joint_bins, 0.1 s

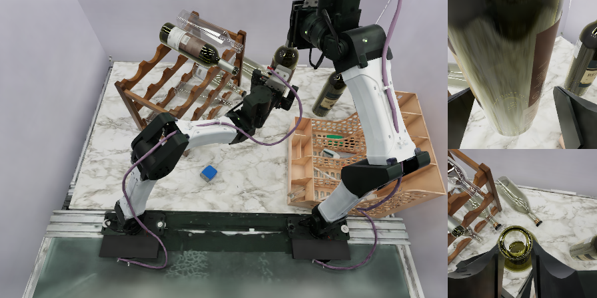R joints 23 96 124 -51 13 4, 423 -165 428, 91 15 -38, 17 -99 2, 29. L joints -55 121 88 36 -27 2, 420 -161 240, 88 -48 5, -48 -88 -2, 87. Camera -146 20 843, 47 -1 -88, 2 -100 2

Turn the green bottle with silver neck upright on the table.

119 127 116 145 113 123 0 130 111 116 117 135 137 254
